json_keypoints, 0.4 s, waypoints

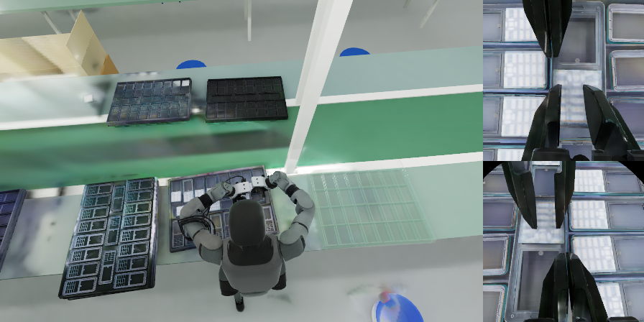R 315 -33 48, -7 70 -71, 100 9 -1, 0. L 289 11 49, 4 -59 -81, -100 -8 0, 20. Camera -150 19 1161, 50 0 -87, -5 -100 -3
{"right": {"points": [323.6, -116.4, 133.4, 305.2, -33.6, 47.9, 325.5, -31.8, 47.7]}, "left": {"points": [283.6, 81.7, 145.8, 268.8, 9.6, 48.9, 309.1, 12.9, 48.7]}}

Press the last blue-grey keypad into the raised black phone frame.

{"right": {"points": [323.6, -116.3, 112.1, 304.7, -33.2, 27.0, 324.6, -31.3, 26.8]}, "left": {"points": [271.0, 120.8, 169.8, 263.8, 48.8, 71.9, 303.4, 56.1, 71.9]}}
